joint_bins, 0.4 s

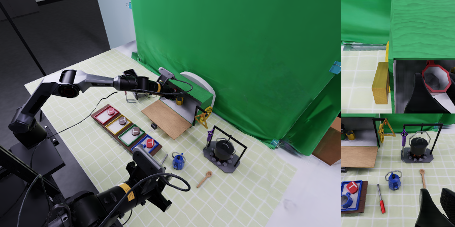R joints 1 42 -28 3 25 -4, 251 -289 218, 83 2 -56, 3 -100 1, 20. L joints -32 141 -121 44 38 -59, 586 42 97, 77 2 -64, 2 -100 -1, 31. Camera 125 -444 698, 45 48 -75, 74 -68 0

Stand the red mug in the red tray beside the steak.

128 128 128 128 128 128 52 128 126 119 119 137 140 60
